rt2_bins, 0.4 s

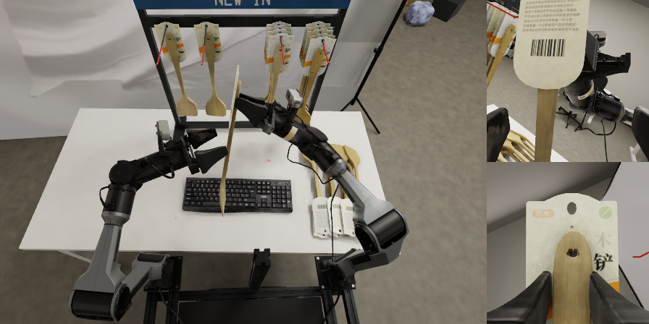R 296 29 556, 21 85 48, 89 4 -45, 27. L 221 88 494, 39 -92 8, -83 -31 46, 99. Camera -146 24 1016, 51 0 -86, 0 -100 0

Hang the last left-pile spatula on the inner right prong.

0 142 116 96 118 114 72 255 144 141 135 135 110 169 0
